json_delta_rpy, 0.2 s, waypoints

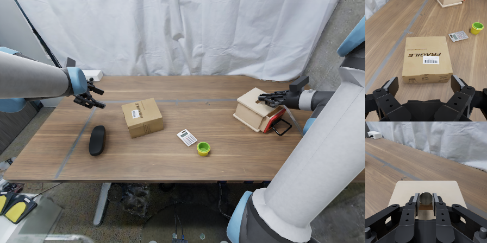R 618 -341 138, 70 56 -45, 62 -78 0, 22. L 551 344 192, 25 -66 -71, -93 -36 0, 85. Camera 10 24 622, 69 0 -72, -1 -100 -1

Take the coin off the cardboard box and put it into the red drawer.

{"right": {"position": {"x": 0.0, "y": -1.8, "z": -3.0}, "rotation": {"roll": -0.1, "pitch": -0.1, "yaw": -0.2}, "grip": 0.00}}
